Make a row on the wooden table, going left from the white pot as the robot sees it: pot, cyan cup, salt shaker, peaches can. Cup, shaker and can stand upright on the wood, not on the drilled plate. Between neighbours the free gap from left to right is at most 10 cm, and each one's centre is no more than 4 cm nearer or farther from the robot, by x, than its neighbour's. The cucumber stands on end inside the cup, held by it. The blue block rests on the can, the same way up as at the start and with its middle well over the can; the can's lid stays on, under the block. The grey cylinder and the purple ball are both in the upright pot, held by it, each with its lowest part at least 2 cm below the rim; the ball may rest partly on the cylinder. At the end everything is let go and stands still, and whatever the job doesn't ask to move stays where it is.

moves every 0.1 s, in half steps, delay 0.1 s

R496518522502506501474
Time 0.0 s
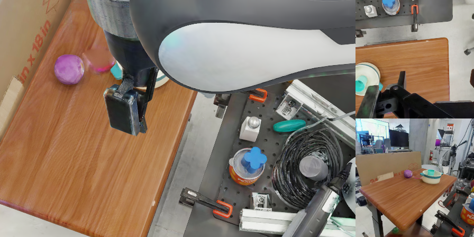C570 R488634305505599484462487408088e602556293

R494536545503512499474
R489554567504518500476
R487564583506522500486
R486568587508524501500
R487566585508524501500
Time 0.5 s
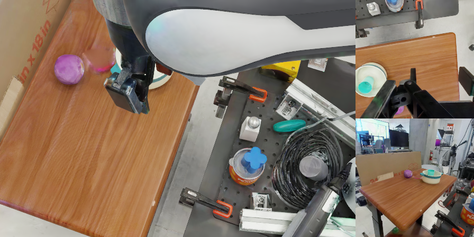C570 R486641313504599485456488411062e599556294

R487564583508524501500
R485564582508524501500
R487564583509524499500
R487564585509524499500
R487564585509524499500
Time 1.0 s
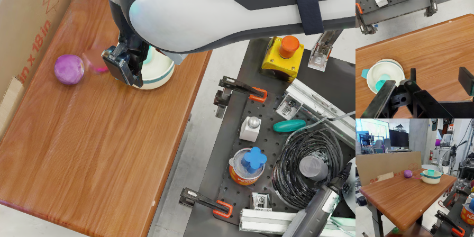C570 R484653327502599487444491418062e592556297

R487564585508524501500
R487564585508524501500
R487564583509524499500
R487564583509522499500
R487564585509522499500
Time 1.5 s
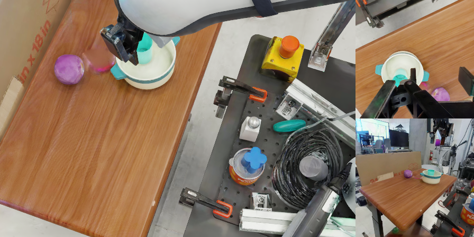C570 R482666343501600491432494427062e583557302

R485562584509522499500
R482564585509522499500
R480564585509520499500
R479566582506520500500
R479568576506520500500
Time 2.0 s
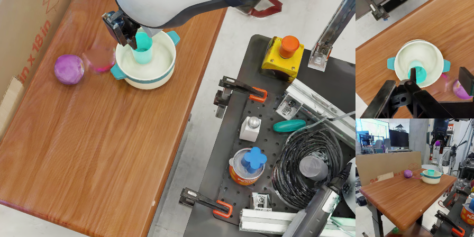C570 R480678356500600494424496435062e574559308

R483564566507520498500
R485556554507520498500
R485546544507516498500
R487534538506514500500
R490526531506512500500
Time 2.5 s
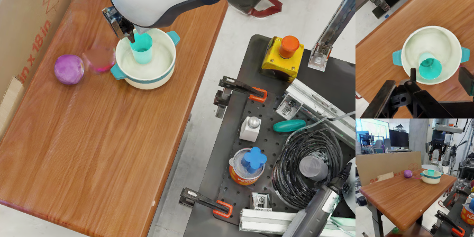C570 R478689364501600496418498443062e566562313

R493522525506512500500
R494520521506510500500
R495518519506510500500
R495518519506510500500
R497518518506510500500
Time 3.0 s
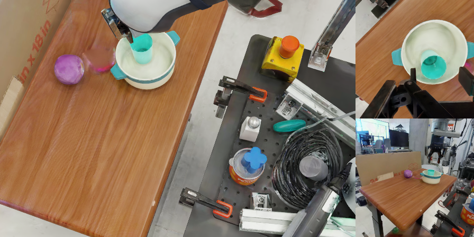C570 R478692365500600497415499447062e563563314

R497516518506508500500
R498512516506506500500
R499506515
R498502512
R498500510
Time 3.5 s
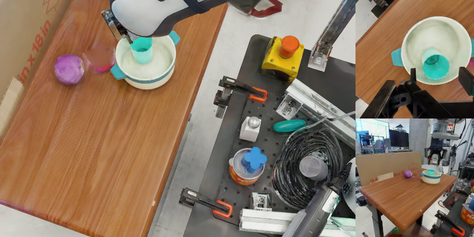C570 R477695366500600498413499450062e562564315

R498500510
R498500510
R498500510
R498500510
R499500508
R500500504
hold
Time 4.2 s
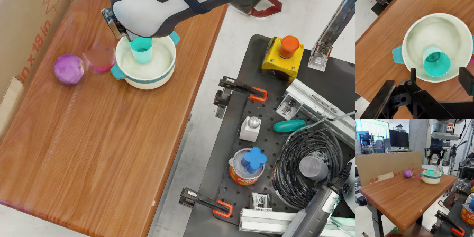C570 R477695368500600500413500451062e562564315

hold
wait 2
R494522498
R491542496
R489560496
R491570495
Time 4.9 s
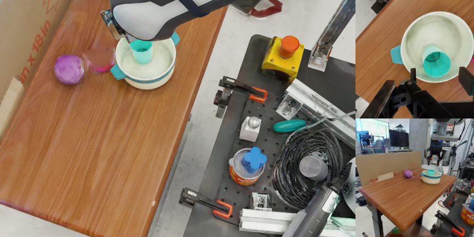C570 R476698367500600500413500451062e560566316

R493564497
R494554498
R496538499
R496528499
R494514498
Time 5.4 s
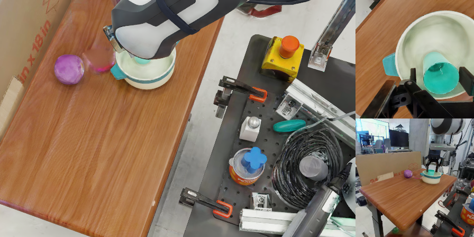C570 R476709367501600501413501450062e554569319

R494506498
R494502498497500501460
R494500498497500501460
R494500498497500501460
R494500498497500501460
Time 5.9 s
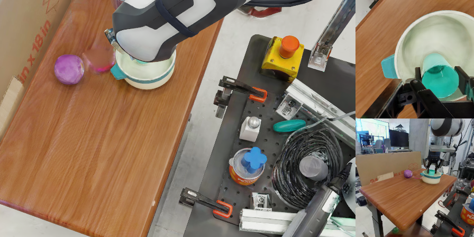C570 R476710367501600501413501450049e553570319

R494500498497500501460
R494500498497500501460
R494478498497500501460
R497458497
R500426496
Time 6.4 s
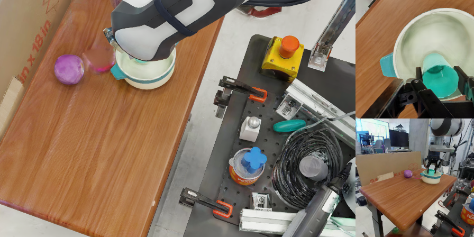C570 R475709368500600501413500451048e554569318

R507398492
R512384490
R516382487
R520414486
R522448487
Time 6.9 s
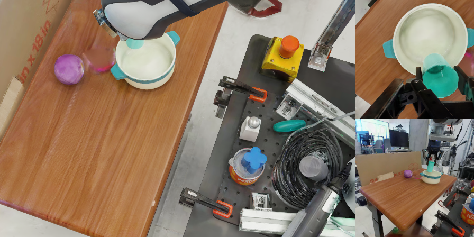C570 R473695368499600501413499451048e559566316

R521476489
R521490489
R521494491
R521494491
R519494490
R519494490
R519494490
R519494490
R519494490
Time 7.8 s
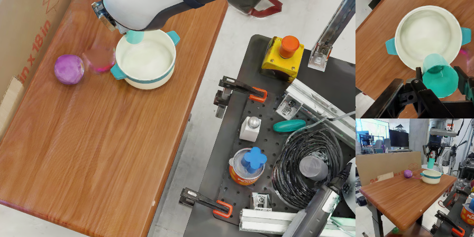C570 R473690368498600501413499451048e562564315

R518494492
R513492494
R510492495
R510492497
R508494497
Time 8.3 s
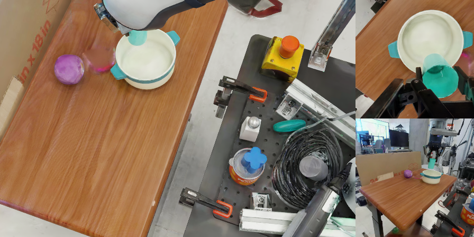C570 R474690367500600500413500451048e562564315

R508494497
R508496497
R508496497
R508496497
R507494498
R507494498
R507494498
R507496498
R507496498
R504498500
R504498500
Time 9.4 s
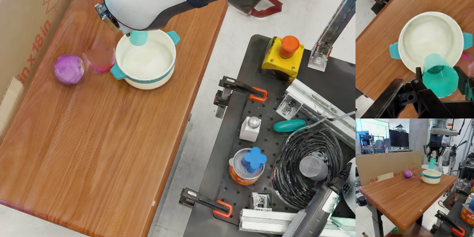C570 R475690367500600499413500451048e563563314

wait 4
R495494474500494500490
R490492449500488500490
R483488423500482500490
R480486409500480500490
R481486409500480500490
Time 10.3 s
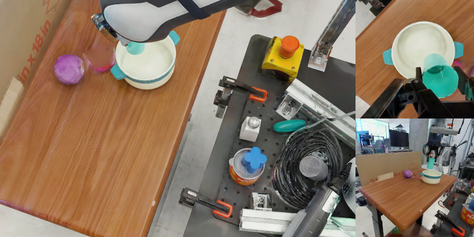C570 R473689358500600499416499445048e564563312

R483486412502480501490
R482488414503480499490
R483488416503482499490
R482508418501484498490
R483528423500484500490
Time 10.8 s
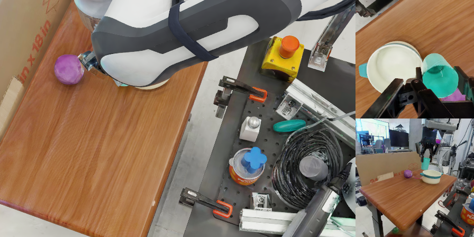C570 R469687342500600499424499435048e566561308

R485542432502488501490
R485566456502492501490
R483582478
R481590495
R480578503
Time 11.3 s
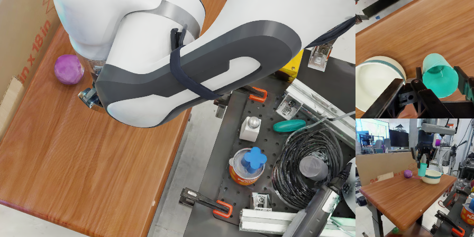C570 R470695331502600499430500428048e563562306

R478568502503504503490
R477558504502506505490
R477550504502506505490
R480544503502504505490
R481540504503504503490
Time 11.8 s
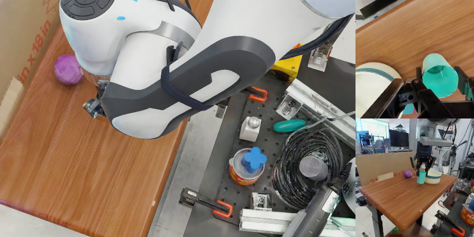C570 R469704331502600499430500428048e557565308

R481536504503504503490
R481534504502504505490
R481534504502506505490
R481536504502506505490
R482530502501504503490
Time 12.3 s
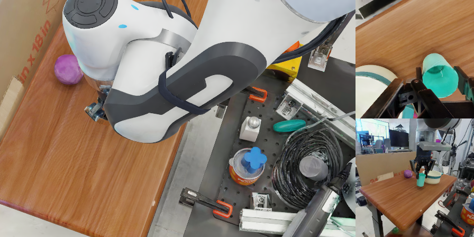C570 R469708331502600499430500428048e555566309

R483524504
R481518504503504503490
R479514505502504505490
R479514505502504505490
R481514504502504505490
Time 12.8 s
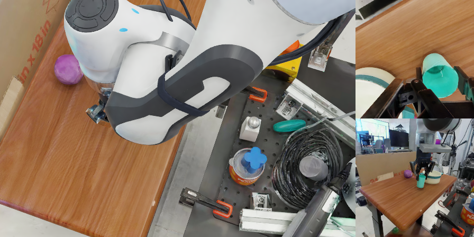C570 R469709330502600499430501428048e554567309

R481514504502504505490
R481514504501504503490
R481514504501504503490
R483514504501504503490
R483514504501504503490
R483514504501504503490
R483514504501504503490
R483514504501504503490
R481514504501504503490
R483512504
R488508504
R490504503
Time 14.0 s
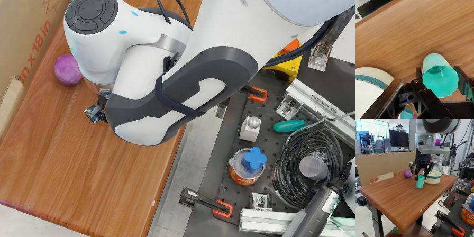C570 R468711331501600499429500429048e553568309

R493504502
R493502502
R493502502
R496504500
R496504500
R496502500
R496502500
R496502500
R496502500
R497502501
R498502499
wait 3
R498502499500500500519
R498502499500500500519
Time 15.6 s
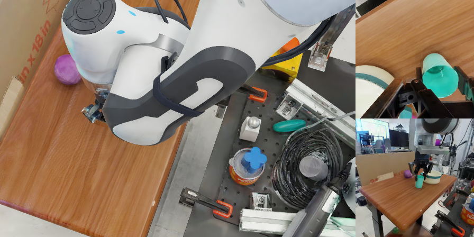C570 R467711331501600499429500430048e552568310

R498502499500500500519
R498502499500500500513
R504470500
R511440500
R539422498496492494500
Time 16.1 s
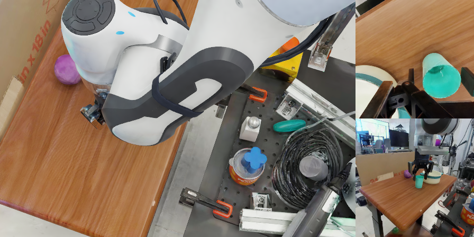C570 R466710331500600500429500430066e553568309

R572412496491484484500
R603428495486478475492
R620450495482474474492
R612470492481474476493
R614484488481474478500
